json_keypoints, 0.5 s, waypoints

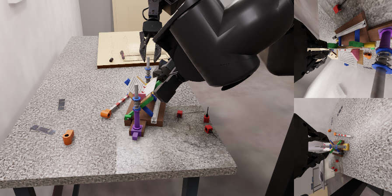R 402 -168 164, -3 70 -71, -100 -4 0, 37. L 352 -60 139, 52 -69 -49, 70 3 71, 8. Camera 242 755 499, 16 -86 -48, -98 -18 0
{"right": {"points": [405.3, -252.7, 249.4, 430.6, -167.1, 164.3, 374.0, -169.2, 164.3]}, "left": {"points": [289.3, 23.5, 198.7, 362.0, -59.4, 149.4, 342.2, -60.1, 129.4]}}

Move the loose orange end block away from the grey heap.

{"right": {"points": [405.5, -252.6, 249.5, 431.1, -167.1, 164.3, 373.8, -169.1, 164.4]}, "left": {"points": [272.8, 47.1, 237.8, 349.1, -31.4, 186.7, 328.7, -34.1, 167.9]}}
